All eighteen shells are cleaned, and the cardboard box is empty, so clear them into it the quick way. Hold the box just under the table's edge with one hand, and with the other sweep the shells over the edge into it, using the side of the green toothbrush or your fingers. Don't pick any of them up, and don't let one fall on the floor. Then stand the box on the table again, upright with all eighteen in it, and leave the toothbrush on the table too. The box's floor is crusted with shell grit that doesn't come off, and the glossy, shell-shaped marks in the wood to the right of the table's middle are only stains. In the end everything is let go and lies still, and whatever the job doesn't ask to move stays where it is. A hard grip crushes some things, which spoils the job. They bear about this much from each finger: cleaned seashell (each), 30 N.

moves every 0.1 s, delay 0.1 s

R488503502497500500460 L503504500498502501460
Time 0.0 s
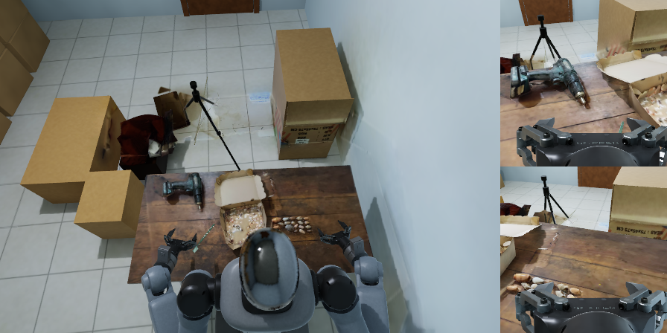C560 R581814353472558576594502533098e593768208 L418816347516560578598501479099e439780205

R477506505494501501460 L505508500497504502460
R458505509492500502460 L508512501496506502460e468486497
R448508511489500502468e573488542 L509517500494507502460e460484498
R439506514489500502480e616466577 L511522498492509503463
R434518507483499500490e615472613 L513523499492510504476
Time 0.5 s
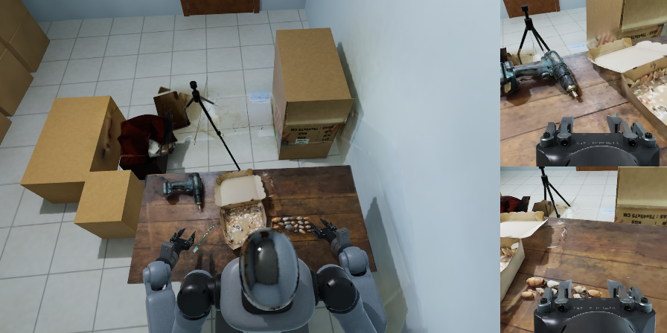C560 R561817359471567568595512528043e608771227 L423824347522568569594503466032e424776207

R427522505480499500500e586498640 L514524500491511504490
R426524505478499499500e548523648 L515525501491512504500e453491519
R429525505478499497500e511540644 L513523502492511504500e455490521
R432523509480499496500e478551629 L511522500492510504500
R436518513483499497500e459550607 L509517501494508503500
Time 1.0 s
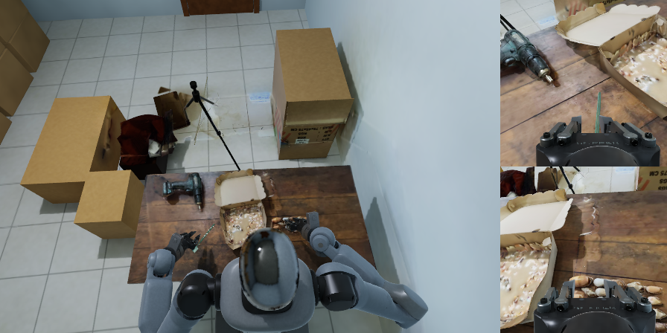C560 R533826362470583548595522521042e626778268 L430834348529578555586504449026e405771215

R439512515487499499500e451540584 L507516499494506503500e450467525
R459506514492500501500 L505514497495505502500e461471522
R475506509494501501500 L504512497496504502500
R489504506e493499520 L501507498498502501500
R496502502e503494512 Le495496504
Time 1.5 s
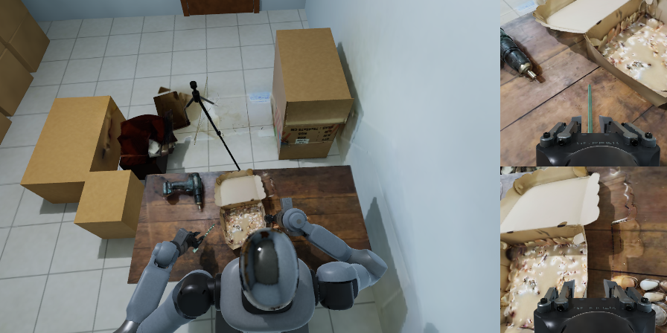C560 R513830367469589534595526518042e611791297 L433839348531583547581503442026e389761225

R502501502
hold
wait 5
R496510504 L500510500
R493520508 L500519500
R490529508e500496510 L499525500
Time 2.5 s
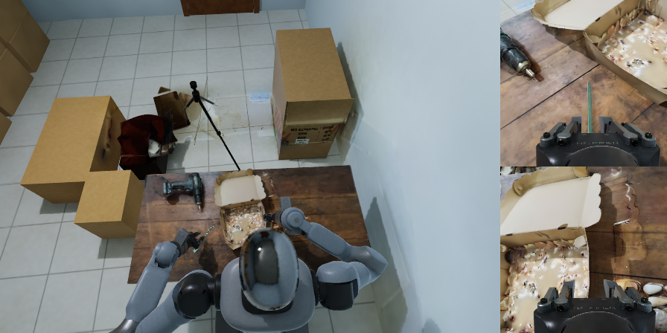C560 R511835369469589535595526518042e611790301 L433845348531583547581503442026e387761227

R490532509e501493515 L499527501e491497512
R496525510 L499522501e488493512
R496518507 L499516499
R496508503500499500460e502494509 L500507500500499500474
R499502501500499500460e504493508 L500501501500499500474
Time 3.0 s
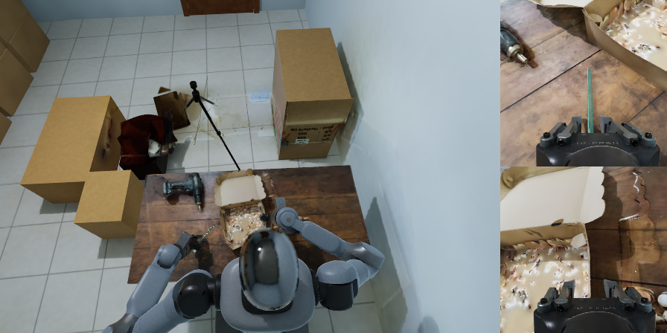C560 R508844372469589534595526518030e610790304 L433853347530583547582503442016e385760230

R502499502501500499470 L501499501500500500484e497498503
R500500500500500500490 L501499501500500500493e497497503
L501500500500500500493
L502500499500500500493
L502500500
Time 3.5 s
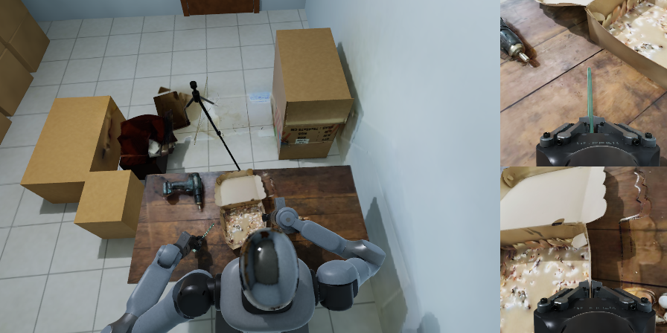C560 R509844372469589534595526518004e612787305 L432853348530583547582503443007e384759230

R499489500503500501497 L502492500
R499478500506500501497 L502483500
R499464503511500503497e516483505 L503476500e491482501
R498456507515499504497e520479505 L503474500e489478503
R499471505510498502497 L501484499
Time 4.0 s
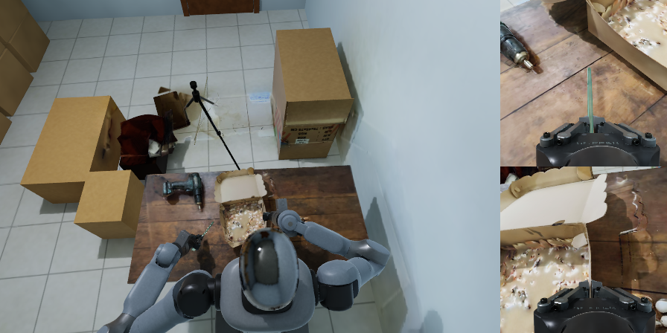C560 R510832375467582547594525521004e615785305 L432844348530583547582503443007e383756230

R496490498 L502495499
L502500499
L502499499
hold
hold
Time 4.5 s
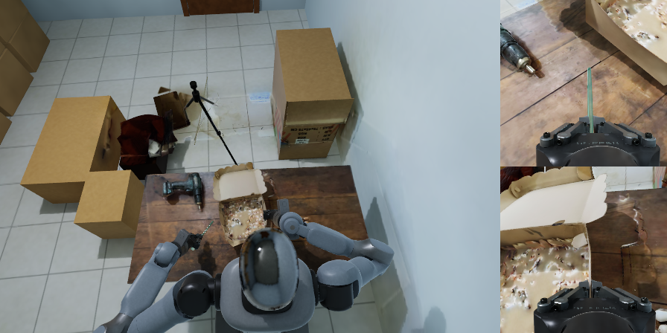C560 R509829375466581548594526523004e618782306 L433843348530583547582503443007e381753231

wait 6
R506499511501502500497
R511498522502503500497
R520497538503505499497 L513500500500504500493e487487515
R525497547504506499497e507486510 L526501499500507500493e481483525
R529497554505508500497e508485511 L542500497500511500493
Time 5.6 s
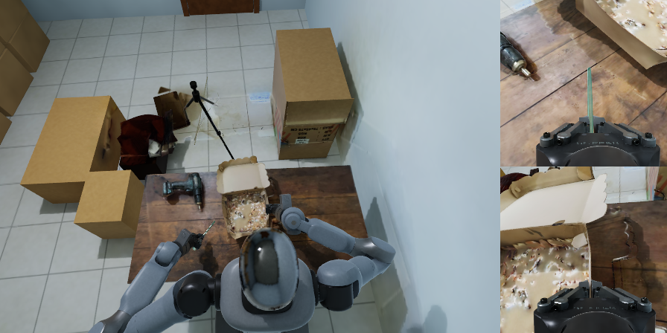C560 R515827388468578554595525519004e619780308 L438844347532583545579503439008e378751236

R532498556505508500497 L553499497501514500493
R532497557504508500497 L561497499502516500493e483502550
R533496558504508499497 L564498499501516500493e490517548
R531496557505508500497 L563497499501517501493
R530497557505508500497 L565495501502517500493
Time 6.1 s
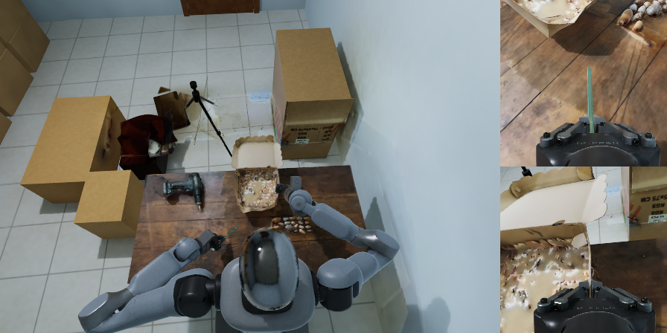C560 R532825419477572565597524508004e619775314 L471844344544583534557503418008e373755262

R531497557504508500497 L565495501502516499493
R531496557504507500497 L564498501502517501493e500496598
R532496557505507500497 L568499500502519502493e511493611
R532497557505508500497 L572500500503521503493e524492621
R530500557504508500497 L571501500503522504493e537489620
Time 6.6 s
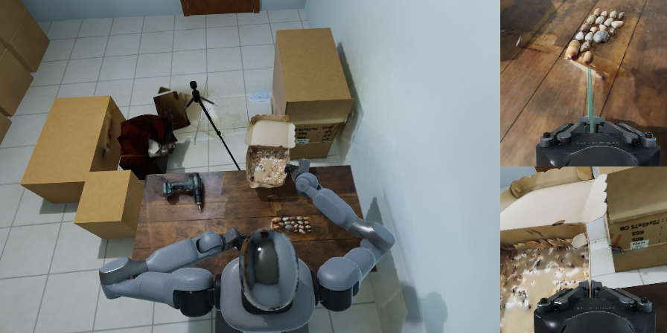C560 R545822444485566573597523499004e614774321 L500843341553582524538502408008e378760293

R528502557504508500497 L566502501503521504493e547487608
R522513557504507500497 L547502507504515503493
R515524556503505500497 L534504506502510501493
R509533548501503500497 L521513505501506501493
R507534543 L510522508501503501493e518495522
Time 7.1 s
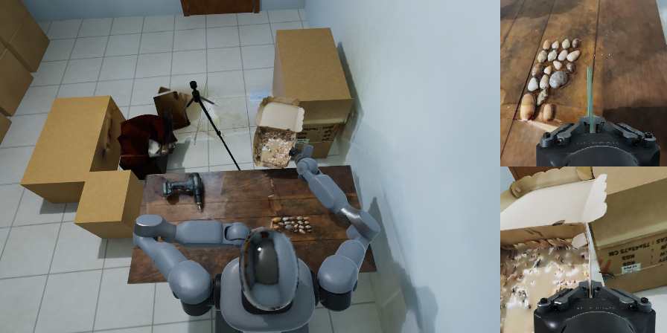C560 R553828473491560579597524493004e602775332 L525845340555583512512507401007e395758328

R506541529500502499497 L502523509e513490519
R506544518 L497518515
R506550506 L495510523502499501493
R505547502e473513502 L495505530503499501493e505483513
R505545499e474512501 L494501540504499500493e506477516
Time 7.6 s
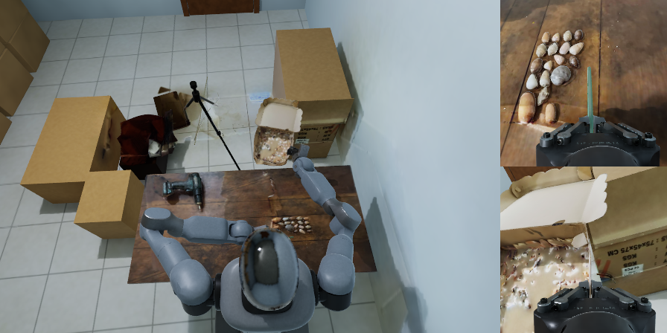C560 R553848482492559580597523493004e588776340 L526852347555583512511507401007e400756334

R504545496 L492500545504500501493
R501534492498495500497 L491501547503499501493
R495526487497488500497 L493500547503499501493
R495518485497485499497 L492500547504499501493
R494514484497484499497 L493498547504499500493
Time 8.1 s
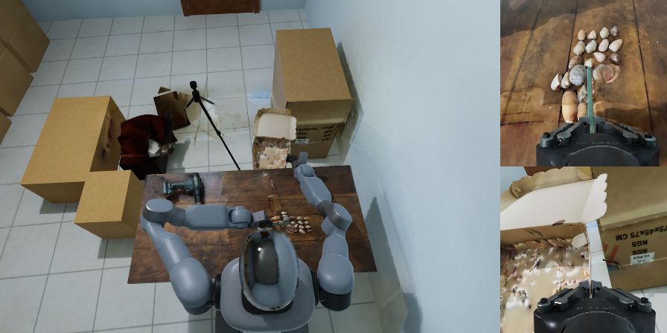C560 R550863478479562576597524507004e582779340 L523852367554582516511512401007e403748340

R497507492498491500497 L492499546503499501493e508488509
R503503498 L492499548504499501493e509488510
L492499547504499501493
L490500546503499501493
L491499547504499500493
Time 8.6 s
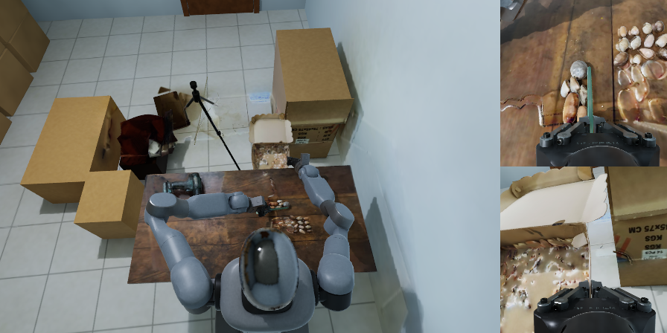C560 R549865476474563573596524514004e584778341 L521852388554582519510516402007e407745344

L491499548504499501493
L491499546503499501493
L491497548504499500493e510504505
L490498548504499501493e510507504
L492500544503498501493
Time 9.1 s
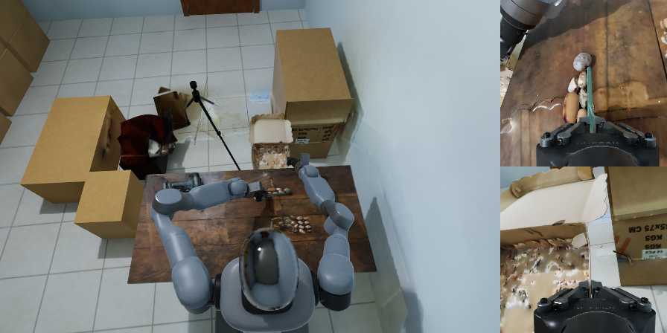C560 R549865476474563573596524514004e584778341 L518852409553581523510521403007e413744347

L493500537
L492500532502499500493
L494500519
L496500508
hold
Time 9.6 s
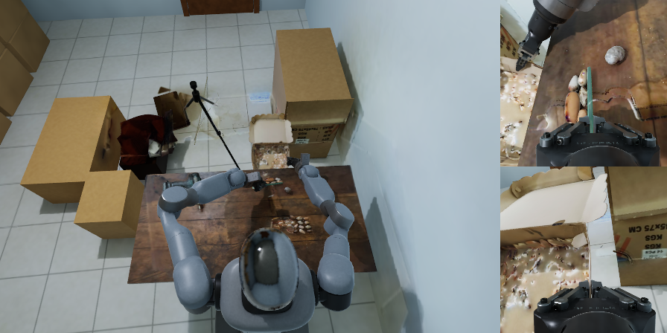C560 R549865476474563573596524514004e584778341 L517852421553581526511523403007e418746349

hold
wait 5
L498500515501500500493
L495500530503500501493
L492499542504500501493
L491500545504501501493
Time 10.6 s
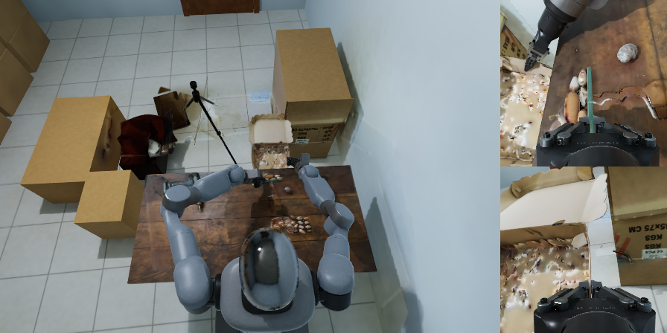C560 R549865476474563573596524514004e584778341 L516851430554580527510526404008e423747351

L490500545504502501493e524513506
L489501543504503501493e527515505
L491500537503500500493
L491499532
L495492512
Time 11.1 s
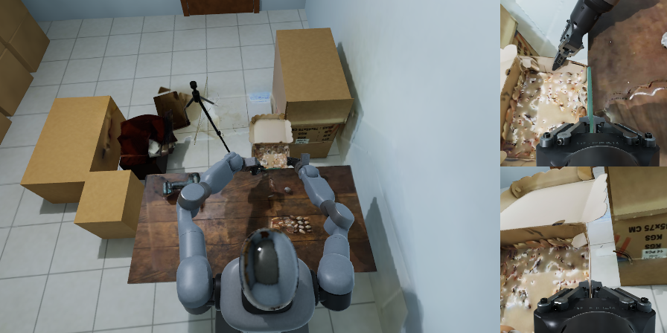C560 R549865476474563573596524514004e584778341 L514851448554579529505531405008e432750353

L497484496
L504478477499500500493
L513475464498501499493
L521484447497502498493e463497487
L525493438496501498493e466507484
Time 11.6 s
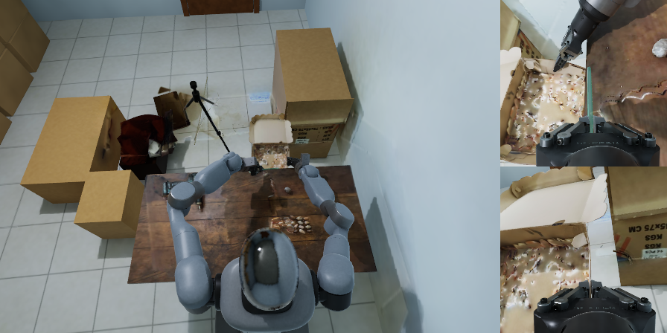C560 R549865476474563573596524514004e584778341 L513843438552580529508530405008e423746351

L530499427494501498493
L530498423495501498493
R507500501 L529497423495501498493
R515500501 L528499421494501499493
R524500502 L528497423495501499493e487518485
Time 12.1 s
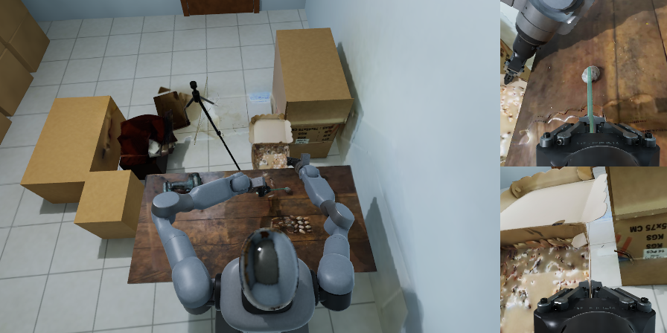C560 R551865475473563573596525514004e584778341 L524844402553582523510521403008e410751344

R526500502 L526497424495501498493e490521485
R524500502 L526498423495500498493
R524500502 L525497424495500499493
R523500502 L525496423495501498493
R522500502 L524497425495501498493
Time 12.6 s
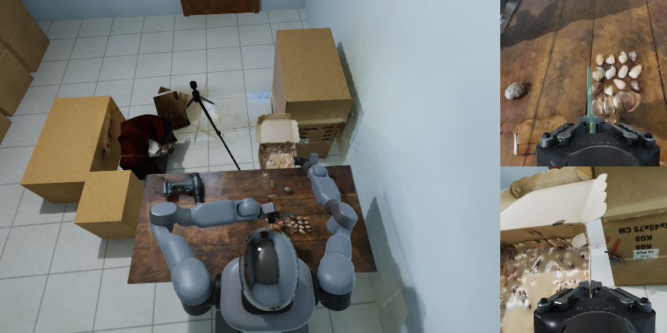C560 R562865476473563573596525514004e587776341 L535844365554582517513512402008e408758339

R514500502 L520498435496501499493e515495512
R507500501 L517497447497501500493e516497512
L511507467
L507518480
L501522497
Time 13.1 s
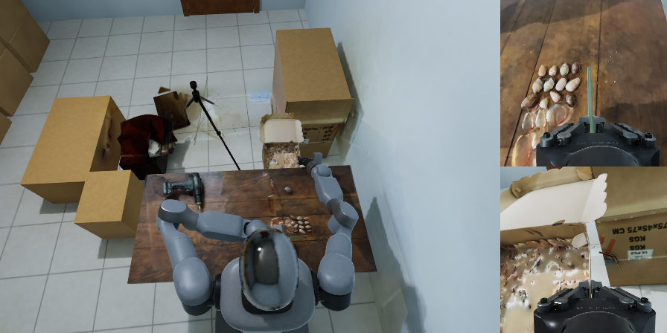C560 R565865476473563573596525514004e587775341 L542848342555583513512507401008e414758343

L499519508e510487511
L496510525e509475516
L493502539503500501493
L492500548504499501493
L492500548504499501493e505476510
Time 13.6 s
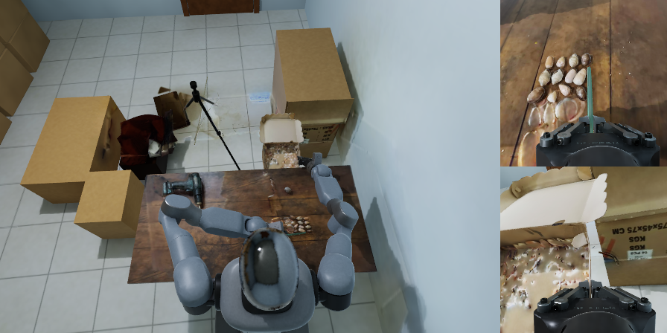C560 R565865476474563573596524514004e587775341 L541852353555583513512508401008e417753347

L492499551504499501493e506475511
L492499551504500501493
L491500551504499501493
L491499551504499501493
L492498550504500501493
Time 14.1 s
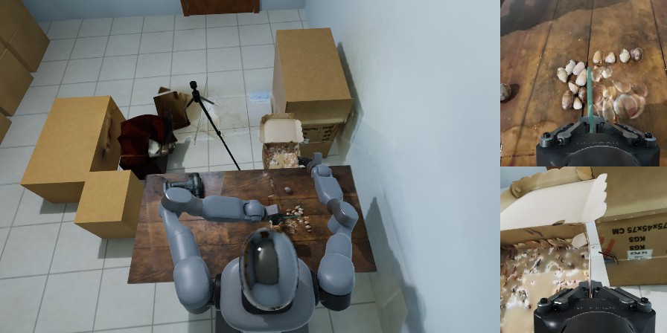C560 R565865476474563573596524514004e587775341 L538852377554582518512514402008e420745350

L492499551504499501493
L492499551503499501493
L492499551503499501493
L491498553504499501493
L491498551504499501493
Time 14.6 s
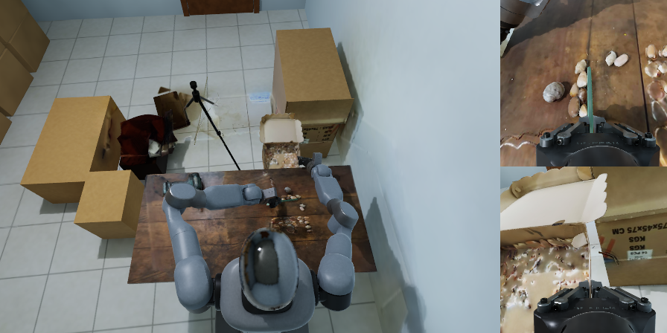C560 R565865476474563573596524514004e587775341 L535852400553582522511518402008e424743353

L491498552504499501493e510507502
L491498551504499500493e510510501
L493500543503498500493
L494500535
L497499519
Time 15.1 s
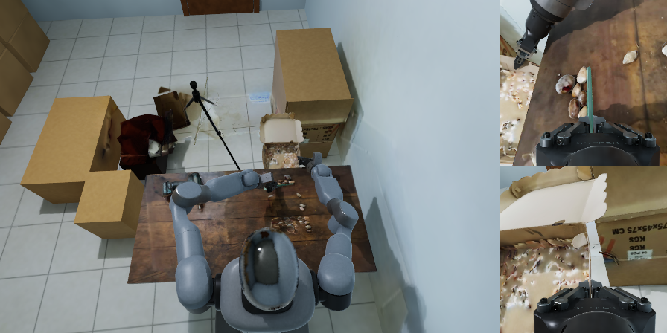C560 R565865476474563573596524514004e587775341 L533852422553581526512524404008e429745354

L497500509e500505499
Le498505498
hold
hold
hold
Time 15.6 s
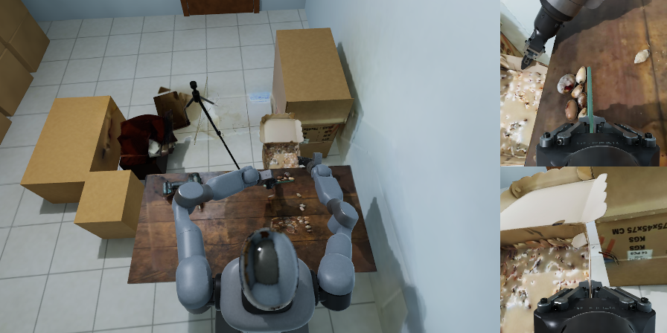C560 R565865476474563573596524514004e587775341 L532852424552581527512524404008e432746354

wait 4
L497500514502500500493
L495500529503500500493
L494499539504501501493
L493499543504502501493
L492500543504503501493e527516501
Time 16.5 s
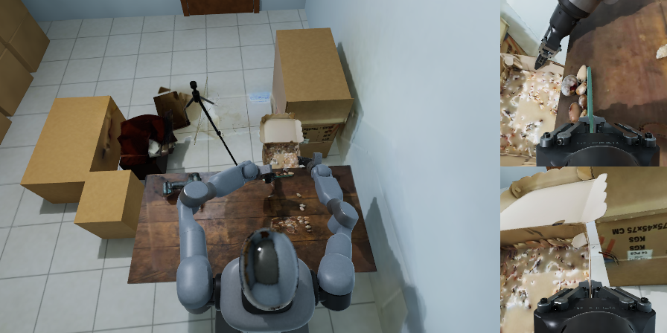C560 R565865476474563573596524514004e587775341 L531851439553580529508529405008e440748355

L490501542504504501493e531519499
L493500532
L492497526
L496488506
L500480489
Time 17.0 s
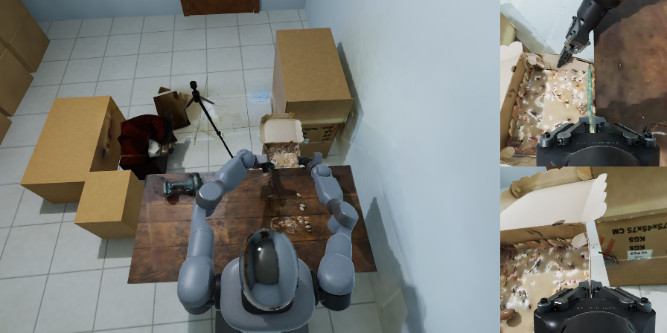C560 R565865476474563573596524514004e587775341 L527849449553580530507531405008e445751355

L511477470499500499493
L522480458498500498493e464493495
L531490442496500498493e468505491
L535495435495499497493
L539499426495499498493
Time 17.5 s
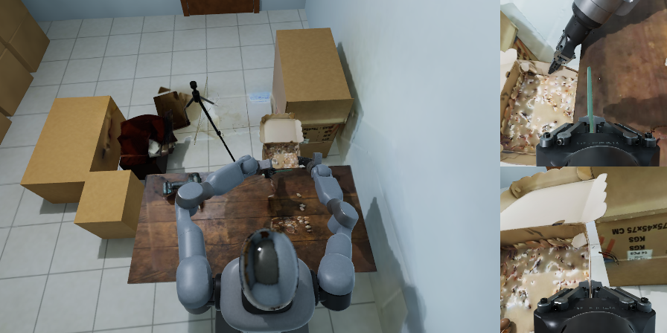C560 R565865476474563573596524514004e587775341 L533844430552580530512527405008e431750353

L538499426495498498493
L538498424495499497493
L536498425495498498493
L535498426495498498493
L536497426495498497493
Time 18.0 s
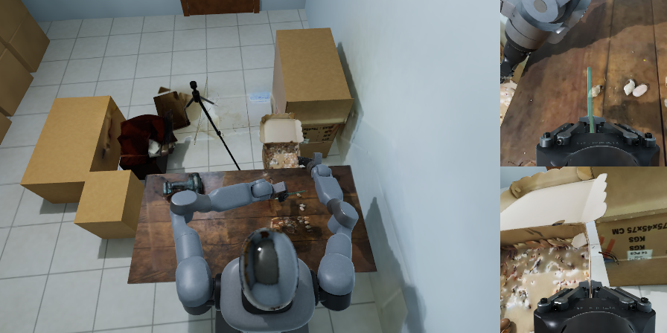C560 R565865476474563573596524514004e587775341 L549844396551582527520520404008e428756350

L535498426495498498493
L533498428496499499493e523494510
L532497430496498499493e525502506
L531497431496497499493
L528498437496498498493
